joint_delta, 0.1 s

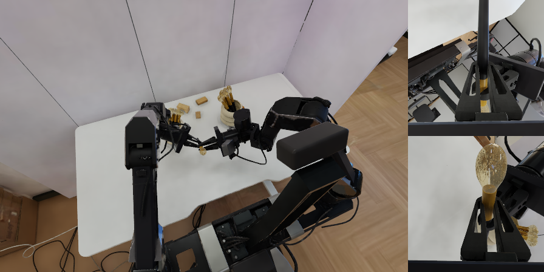R joints 39 135 -46 -71 41 -61, 310 60 159, 15 96 -22, 66 7 75, 13. L joints -19 146 -111 64 -58 -31, 337 62 140, -37 -77 -52, 44 -64 64, 12. Camera -44 193 802, 51 -21 -83, -37 -93 0

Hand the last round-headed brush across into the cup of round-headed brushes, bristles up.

R500503499497495501487 L500500500499501500488
